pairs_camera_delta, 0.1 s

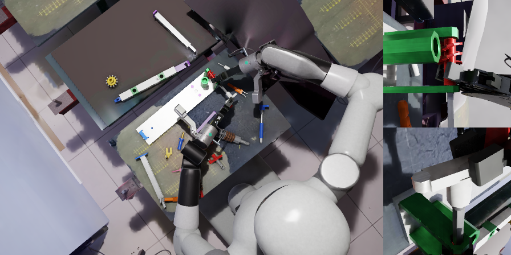R 95 -190 1260, -69 24 68, -56 41 -72, 14. L 150 -104 1251, 55 -78 30, 19 -24 -95, 14. Camera 1302, 0 -8 -100

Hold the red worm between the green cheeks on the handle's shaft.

R: position x=+0 y=+0 z=+0 grip=-14 | L: position x=-4 y=-4 z=-1 rotation rx=+0.2 ry=+0.0 rz=-0.2 grip=-14
